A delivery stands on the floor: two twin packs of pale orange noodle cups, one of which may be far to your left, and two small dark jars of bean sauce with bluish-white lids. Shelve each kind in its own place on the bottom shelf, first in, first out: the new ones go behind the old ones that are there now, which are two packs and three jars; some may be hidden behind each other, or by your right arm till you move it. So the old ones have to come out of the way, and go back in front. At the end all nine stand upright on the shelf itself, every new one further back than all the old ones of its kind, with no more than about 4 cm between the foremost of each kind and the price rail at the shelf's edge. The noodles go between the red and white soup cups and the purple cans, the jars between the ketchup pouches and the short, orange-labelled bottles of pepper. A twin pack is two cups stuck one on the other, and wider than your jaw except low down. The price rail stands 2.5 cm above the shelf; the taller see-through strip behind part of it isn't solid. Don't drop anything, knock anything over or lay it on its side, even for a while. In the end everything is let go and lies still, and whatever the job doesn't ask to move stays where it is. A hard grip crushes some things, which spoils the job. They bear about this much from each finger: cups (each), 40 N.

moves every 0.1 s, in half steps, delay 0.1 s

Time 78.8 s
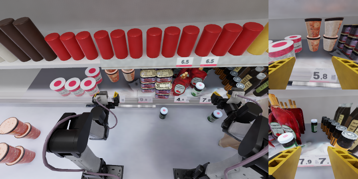C556 R613654341509517598600501491063 L447651350501504600600500499093

L498512472
L499512480
L499512480
L497512480
L497512480
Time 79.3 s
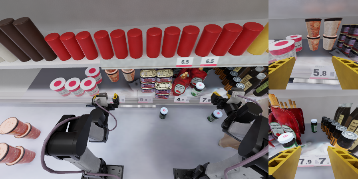C556 R613654341509517598600501491063 L447652348501504600600500499093

L498510484
L501506492
L501504496
hold
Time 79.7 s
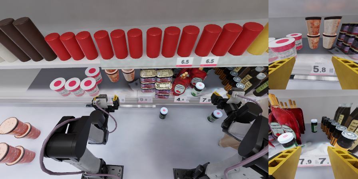C556 R613654341509517598600501491063 L447652346501506600600500499093

L502504498
L502504498
hold
hold
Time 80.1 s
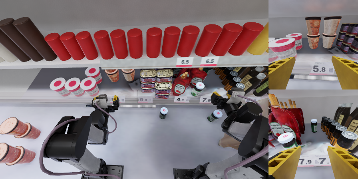C556 R613654341509517598600501491063 L447653345501506600600500499093

hold
R480502501 L483504494498498500500
R462506500498496500500 L468506488496496501500
R419512498496490501500 L431512472494494501500
R383512499496482499500 L405514459492492501500
R352518495496478499500 L383520444490490501500
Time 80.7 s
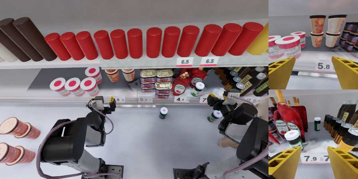C556 R605656340505520598600502495063 L439654342497509600600499503093

R341520491495476497500 L380520437490492501500
R334524486493476497500 L380522426490492501500
R338524483492476497500 L386520424492492503500
R340522481493478497500 L391518419494492503500
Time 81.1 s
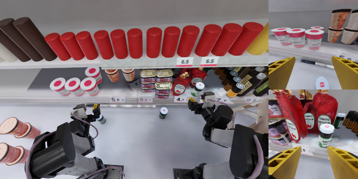C556 R576659337487524596599502513063 L413658330482515597598497518093

R344522480493478497500 L393522417494492503500
R345524476492478497506 L394526412494492503500
R349522473493480497506 L394530412494490503500
R348522469493480497505 L390524413499490504500
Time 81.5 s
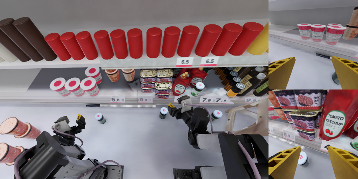C556 R545663333469529591595501532067 L391661313468518593594496533093

R350526467493480497500 L388520411501488506500
R352528467491482495500 L389522405501486506500
R350532467491482495500 L391524401501486506500
R346520472495484497500 L392526394501486508500
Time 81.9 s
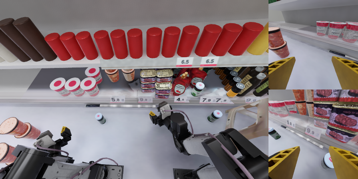C556 R517667325453533582587501549071 L371665295455518588589496546093

R345518474498486498500 L393526390501486508500
R344518470498488498506 L397528386503486508500
R344522468498488498506 L398528383503486508500
R344522466500490498500 L402532385503488508500
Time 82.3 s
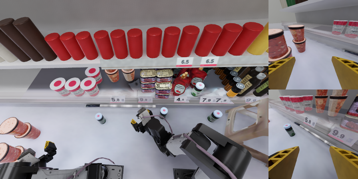C556 R489670317442536573578500562075 L352668275443515581582497558093

R341524464500492500500 L407534386505490507500
R344528466500494500500 L419534401505492505500
R346532468502496500500 L431534415505494503500
R366538481 L449530441
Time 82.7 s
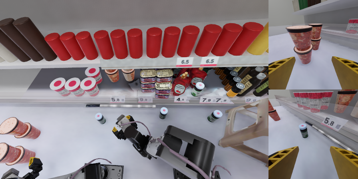C556 R462674309435537566572500570076 L337672256435511576576500565093

R383542491 L459530457504502499500
R417548512502508502500 L470536486506504501500
R437552527502508502500 L473540506506504501500
R458552530502508502500 L476546516508502499500
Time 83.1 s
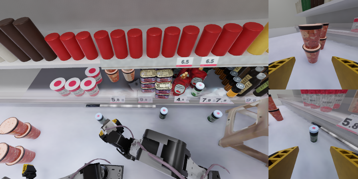C556 R444680307435537566571500570076 L330675250435508575576501565093

R468544529505504503500 L477542520508502497500
R479526519505504503500 L480532515506500497500
R486516512 L485524506
R489510510 L486516500
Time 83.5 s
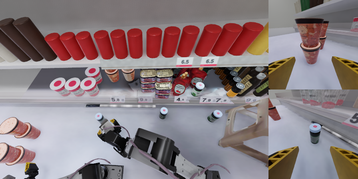C556 R439686310435536567572500570076 L329679253437505577577499563093

R491510509 L486516498
R493512509 L488516498
R493512507 L488516498
R497510507 L492514499
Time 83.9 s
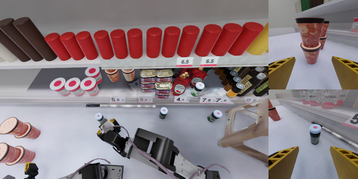C556 R439686310435535568572500569076 L328680253436505577577498564093

R499506504 L494508499
L496502499
hold
hold
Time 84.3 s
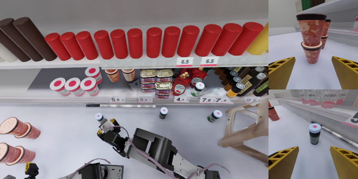C556 R438687311436535568573500569076 L327681252436505576576498565093

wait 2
R487506510500504500500 L491510507500504500500
R475512522500510500500 L480522515500506500500
R461522538500520498500 L468538527500510500500
R454532547498528498500 L462548534500514498500
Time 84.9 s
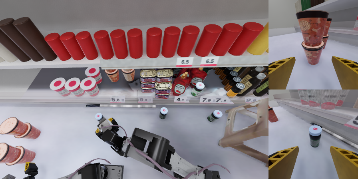C556 R435687314438534571575499566076 L324683254437504577577500563093

R461530548498526500500 L461548538501512496500
R472524544498522502500 L463542540500510498500
R478520542498514502500 L466528543500506498500
R476520542498508502500 L466518547
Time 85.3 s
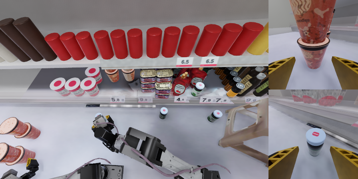C556 R427692322446534577582498558076 L318690260442505581581500558093

R481522539498506502500 L468508543
R487522534 L469506537
R492518517 L474506528501496496500
R497512505 L477508522501496494500
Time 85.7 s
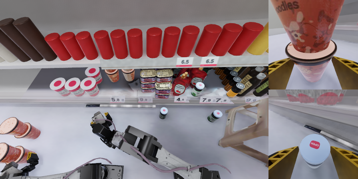C556 R424695329449533579584499555076 L313691268444504583583501556093

R498506498 L486508512501496494500
R497506496 L492506503
R497506496496498499495 L496506499
R499508496496498499495 L498506500
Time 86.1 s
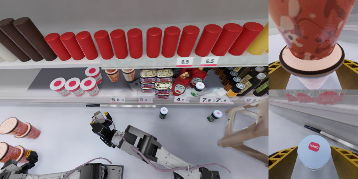C556 R424695329449533579584499554075 L311691270443505582582500557093

R499506496496498501489 L500506500
R497502496498498500490 L500506500
R497502496498498500495 L500504500
hold
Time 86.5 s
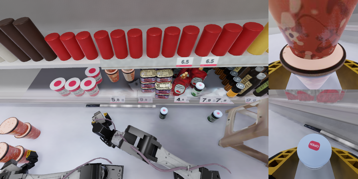C556 R424696329449534579584499555063 L310692270442505582582499558093

hold
hold
R500500500500500500495
R500498500500500500495
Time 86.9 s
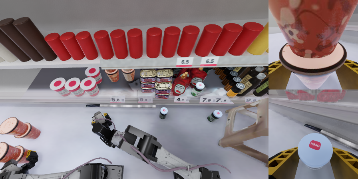C556 R424696329448534579583499555062 L310692270442506582582498558093

R500498500500500500489
R500498500500500500489
R500452500500500500489 L500500502500500500495
R500410500500500500489 L498500502500500500495
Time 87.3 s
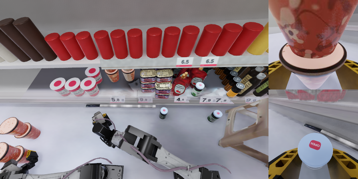C556 R424697329449535578583498555047 L310692270442506582582498558092

R510374503503498504489 L499498504500500500489
R521348507508494511489 L499498504500500500489
R557330518509494517495 L498492502500500500489
R591326527510496515495 L500486502500500500489
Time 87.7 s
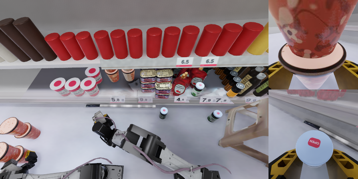C556 R428692326449543575582496558044 L310692271442506582582498558082

R626336532510500513495 L500474502500500500489
R642350530510502513505 L500460502500500500495
R651370523510502511500 L500450502500500500495
R650382517510502511500 L502442502500500502495
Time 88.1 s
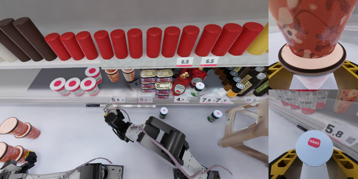C556 R451677331450543575583498556044 L310692271442507581581497558081

R651392512509502509500 L502438500499500506505
R653396510512504510500 L500434500499502508500
R653400508514506510500 L496436499499502510500
R654408506515506508500 L496436499498502512500
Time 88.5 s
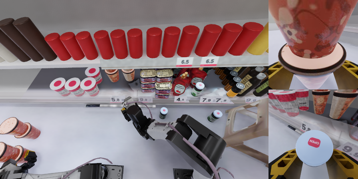C556 R480668334455545577586500551044 L311691271442508581581493559081

R656416504515508508500 L496438501498502512500
R658424501515510506500 L496438501498502514500
R658432499515510504500 L496436499498502514500
R657436497515510504500 L496438499498502514500
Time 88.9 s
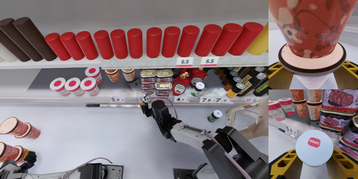C556 R510659336463542583592501540044 L311691271442509581581493559081

R657442495516512502500 L494442499498502514500
R653444494516512502500 L496458501500502512500
R650450492516512500500 L502478500499502506500
R648454493516512500500 L504498499
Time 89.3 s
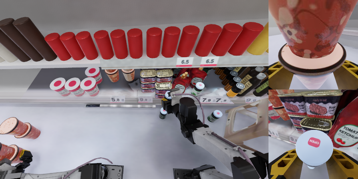C556 R541655337476541588597502525044 L309684271442506581581498559081

R648456493514512498500 L504502499
R646460491514512496500
R647456495514512496500
R648446503517512493500
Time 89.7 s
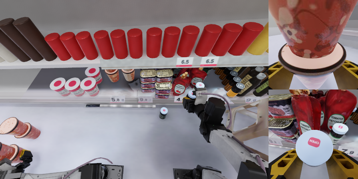C556 R571654335492541591600504507044 L310684271442506582582498558081

R645444511517510491500
R643444512517510489500
R621456511515506490500
R604466509513504490500
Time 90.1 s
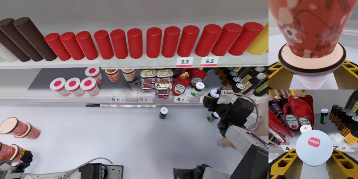C556 R599653334505540592600505492044 L310684271443506582582498558081

R570476510513498490500
R552478511514496488500
R524468513514492486500
R510460515514490486500
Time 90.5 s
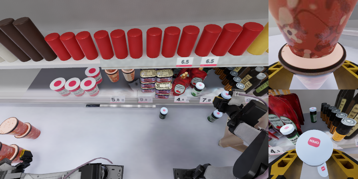C556 R612656333510541591599506486044 L310683271443506582582498558081

R502452516514490486500
R502450516514492488500
R504452516514492488500
R506452515514494488500
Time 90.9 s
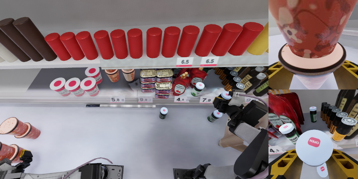C556 R612656334509540591599506488044 L310683271443506582582498558081

R504460512510494488500
R501474506507496493500
R500484500
R500486500
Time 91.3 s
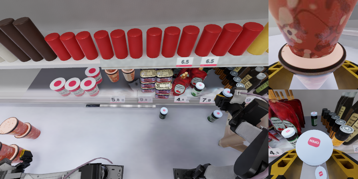C556 R613653336508535593600503491044 L310683271443506582582498558081

R500490500
R500490500
R500490500
R500494500
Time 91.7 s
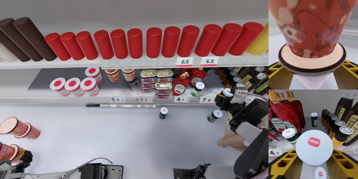C556 R613652336508534594600502491044 L310683271443506582582498558081

hold
hold
hold
R503504518 L509496509
R503506536 L520490515
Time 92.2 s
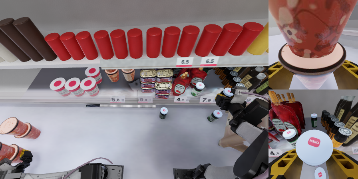C556 R613651336508534594600501491044 L310684271443506582582498558081

R511514573 L539476531500502502500
R511534602495502505500 L553462547501506504500
R513556617491504507500 L572450566499508504500
R517564617491508507500 L586444574498506502500
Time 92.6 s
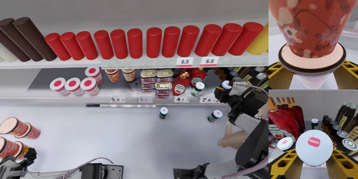C556 R614649348506531595600498494044 L319680276445507583583497555081

R521566618493510507500 L594444577498506502500
R521568616493510507500 L594446577498504502500
R518564613493510507500 L593452573498502502500
R515560607493508507500 L595456573498500500500
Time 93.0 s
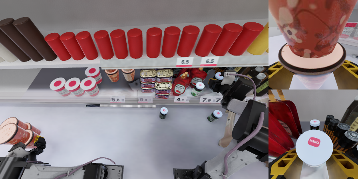C556 R616655369506531595600499494044 L337670290451507587587497549081

R513560587493508505500 L595460571498500500500
R510566571493508505500 L595460571498500500500
R507568549491508507500 L595464569500500502500
R505566538489508508500 L595466567500498502500
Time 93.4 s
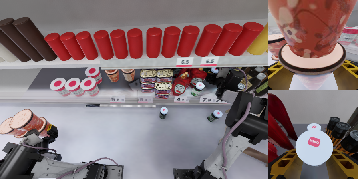C556 R618659383507530595600498493044 L356662304457508590590498543081

R501556520491506507500 L596472565500498500500
R499544510493506505500 L596474563500496498500
R499538506493506505500 L595478559502496498500
R499536506493506505500 L597484557501496496500
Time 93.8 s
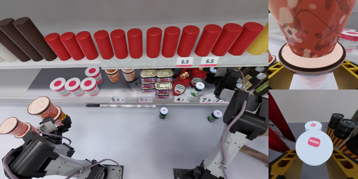C556 R619662386508532595600499492044 L377655317464507593593501536081

R497536505493504505500 L598490550501496494500
R497540505493504505500 L600488548501496496500
R496538501493504505521 L599490542501494496500
R498526500494502503521 L600494538501494496500
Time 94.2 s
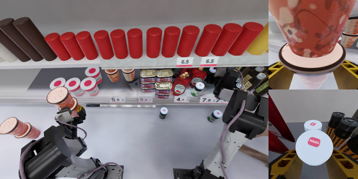C556 R619664387508532594600500491048 L400651328472506596596501528081

R498502484496502503512 L599498530499494494500
R497498466494502503500 L601500526499492494500
R493490436492502503500 L602498520499492496500
R491474410494502503500 L601498516501492496500
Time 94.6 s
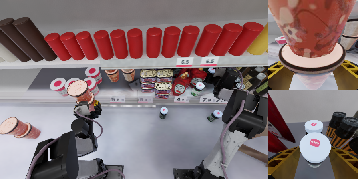C556 R618664387508533594600500491064 L424649334481506598598501519081

R489464380 L594502509499488496500
R494466359 L588504505499486496500
R489478344 L569502504500482498500
R481486339 L554498508500478498500
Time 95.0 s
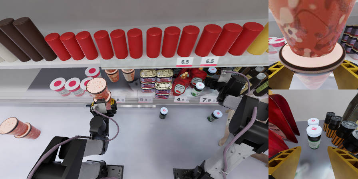C556 R617658369511533594599501488064 L447648336489506599599501511081

R476492350498492498500 L529498516499474496500
R475492366498492498500 L511498521501472496500
R473500397498496498500 L492504531501474496500
R472508419496502501500 L484510541500478498500
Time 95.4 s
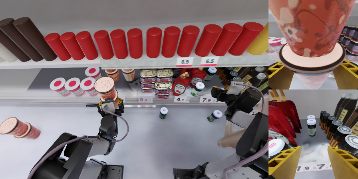C556 R616653348512533594599501487064 L455648336483506598599502517081

R462538419490524503500 L481516551502484498500
R458560407488544504500 L484518557503490495500
R456594389483566507505 L485524551502492498500
R454616379479578511505 L492526540
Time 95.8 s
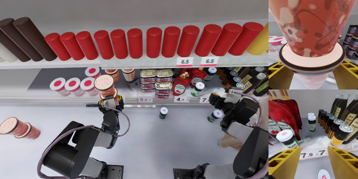C556 R610655337522533592597500476065 L452650341477506597597502523081

R462626364478584513505 L498516529
R473620354480586513500 L499512522
R488596362485576508500 L499506518
R496584373489568506500 L499504518
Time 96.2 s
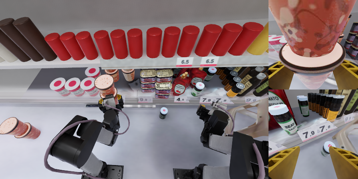C556 R599671322548541578585502447071 L452652343476506597597502524081

R508572402490554503500 L499506518
R513560425490542501500 L499506518
R523552450492528497500 L498506514
R528550468493518497500 L499504508
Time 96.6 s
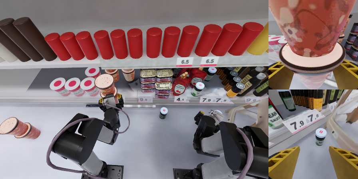C556 R599679313564541565570503429071 L452652345476506597597502524081

R524552472490510497500
R521542479490508497500
R514526482490504497500
R507518479488502498500
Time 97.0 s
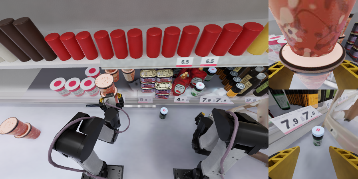C556 R602684313568540562566504425071 L452653346476506597597501524081

R504514475490502497500
R504514475490502499500
R504514475490502499500
R504514475488502500500
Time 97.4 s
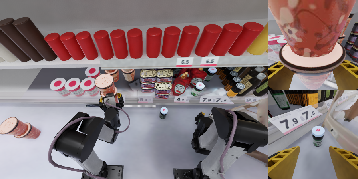C556 R602684314568539562566504425071 L452653346476506597597501524081

R501514478490500499500
R497512480492500499500
R498508486
R499504492
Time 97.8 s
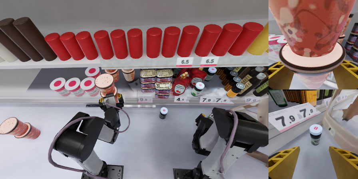C556 R603686311568541560566500425071 L452653346476506597597501524081

R499500496
hold
hold
hold
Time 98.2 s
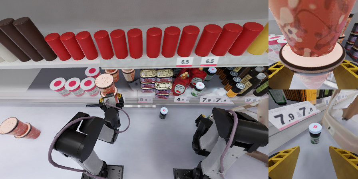C556 R603686311568542560566499425071 L452653346476506597597501524081

hold
R513504508 L496504515
R525512517 L492508531
R539522533 L492506527
R546524552 L498504514
R547524558502494502500 L503500504
